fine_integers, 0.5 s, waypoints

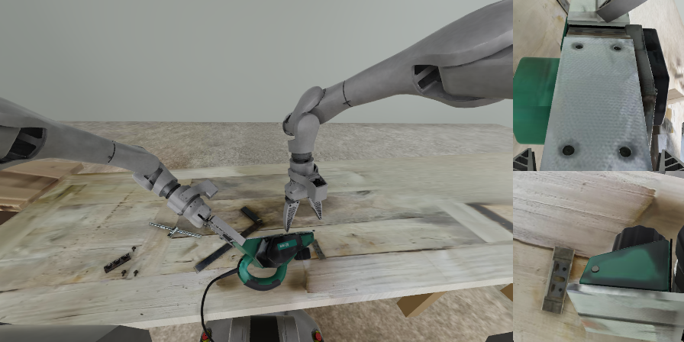R 309 -135 129, -12 -13 -98, -35 93 -8, 119. L 226 87 136, -35 -79 -50, -49 -30 82, 85. Base. Camera -118 27 611, 84 0 -54, 1 -100 1
30861,-13505,12912,5314,-29444,1653,11913,22609,8720,13553,19509,-7672,-531,8483,0,0,0

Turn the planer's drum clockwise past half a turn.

31701,-12701,13442,5314,-29444,1653,11867,22609,8734,13536,19525,-7692,-528,5997,-26,2,1
